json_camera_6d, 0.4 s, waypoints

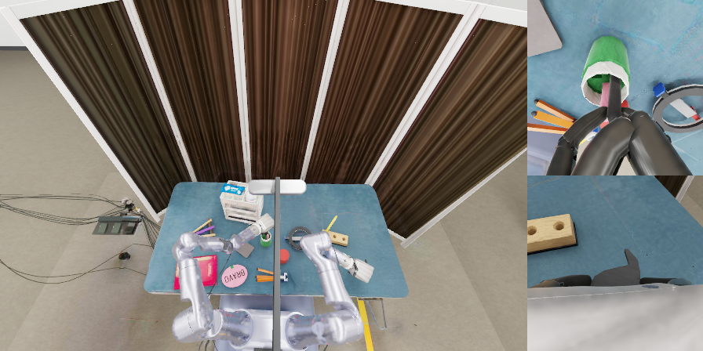R 491 449 1124, 37 -3 93, 87 37 -33, 48, tips -16 92 121, -32 127 144, -31 74 86, -43 74 67, -58 71 57. L 19 305 1230, 17 75 64, 76 -51 40, 11, tips 17 98 110, 43 106 137, 34 77 77, 47 83 63, 62 81 51. Camera 1289, 0 -62 -79
{"right": {"position": [0.491, 0.449, 1.124], "rotation": [0.336, -0.928, -0.160, 0.867, 0.371, -0.333], "gripper": 0.048, "thumb": [-0.016, 0.092, 0.121], "index": [-0.032, 0.127, 0.144], "middle": [-0.031, 0.074, 0.086], "ring": [-0.043, 0.074, 0.067], "little": [-0.058, 0.071, 0.057]}, "left": {"position": [0.019, 0.305, 1.230], "rotation": [-0.628, -0.415, 0.659, 0.760, -0.510, 0.403], "gripper": 0.011, "thumb": [0.017, 0.098, 0.110], "index": [0.043, 0.106, 0.137], "middle": [0.034, 0.077, 0.077], "ring": [0.047, 0.083, 0.063], "little": [0.062, 0.081, 0.051]}}

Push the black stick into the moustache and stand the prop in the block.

{"right": {"position": [0.491, 0.449, 1.124], "rotation": [0.334, -0.929, -0.159, 0.868, 0.369, -0.333], "gripper": 0.000, "thumb": [-0.016, 0.092, 0.122], "index": [-0.032, 0.127, 0.144], "middle": [-0.031, 0.074, 0.086], "ring": [-0.043, 0.074, 0.067], "little": [-0.058, 0.071, 0.057]}, "left": {"position": [0.018, 0.259, 1.174], "rotation": [-0.622, -0.425, 0.658, 0.765, -0.508, 0.395], "gripper": 0.000, "thumb": [0.017, 0.098, 0.110], "index": [0.043, 0.106, 0.137], "middle": [0.034, 0.077, 0.077], "ring": [0.047, 0.083, 0.063], "little": [0.062, 0.081, 0.051]}}
